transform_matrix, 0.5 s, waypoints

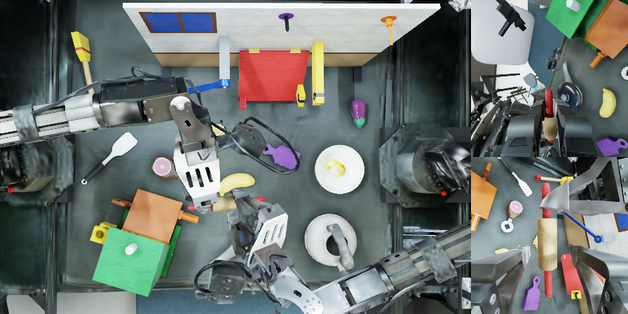R -72 -11 251, 58 54 -61, 78 -15 61, 47. L -71 46 263, -73 -12 -67, 63 26 -73, 9. Camera 1 2 868, 2 -2 -100, 1 -100 2
right matrix: -0.242 0.777 0.581 -0.072 0.829 -0.146 0.541 -0.011 0.505 0.613 -0.608 0.251; gripper: 0.047
left matrix: -0.265 0.632 -0.728 -0.071 0.958 0.259 -0.124 0.046 0.110 -0.730 -0.674 0.263; gripper: 0.009

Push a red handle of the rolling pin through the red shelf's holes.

right matrix: -0.245 0.772 0.587 -0.070 0.842 -0.131 0.523 -0.012 0.481 0.622 -0.618 0.241; gripper: 0.046
left matrix: -0.266 0.632 -0.728 -0.071 0.958 0.259 -0.126 0.046 0.109 -0.730 -0.674 0.263; gripper: 0.000
